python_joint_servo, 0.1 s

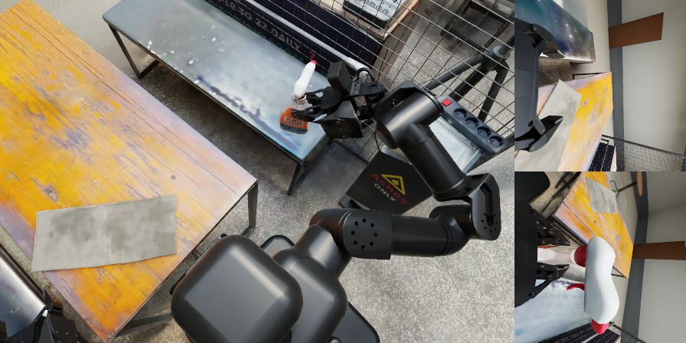R joints -112 -144 93 -135 -64 44 44, 274 -472 193, 79 34 -50, 40 -92 1, 35. L joints 1 9 26 -147 -7 72 -48, 462 332 148, 94 -24 -25, -25 -97 0, 105. Camera 47 -25 954, 23 -28 -93, -77 -64 0
right.servo_j([-1.948, -2.507, 1.620, -2.358, -1.109, 0.770, 0.776])
right.gripper.move(0.035)
left.servo_j([0.022, 0.161, 0.459, -2.569, -0.114, 1.253, -0.844])
left.gripper.move(0.105)

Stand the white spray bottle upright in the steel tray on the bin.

right.servo_j([-1.942, -2.542, 1.603, -2.352, -1.104, 0.772, 0.780])
right.gripper.move(0.000)
